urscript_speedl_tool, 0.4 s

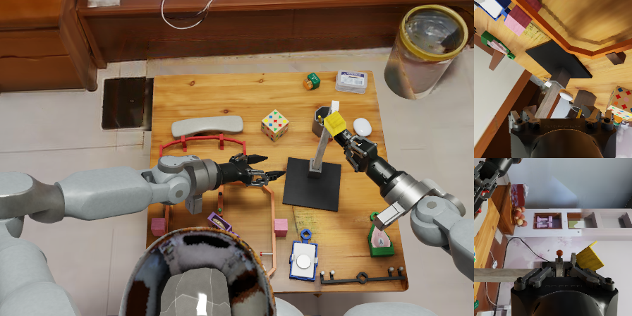R 207 987 557, -65 0 76, 0 -100 1, 12. L 95 1187 555, 84 42 34, -52 46 72, 78. Camera 1318, 0 90 44, 100 0 0

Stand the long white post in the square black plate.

speedl(in_tool([0.000, -0.009, 0.001, 0.00, 0.00, 0.00]), a=5) # right
rq_move(255) # right
speedl(in_tool([0.000, 0.000, 0.000, 0.00, 0.00, 0.00]), a=5) # left
rq_move(59) # left
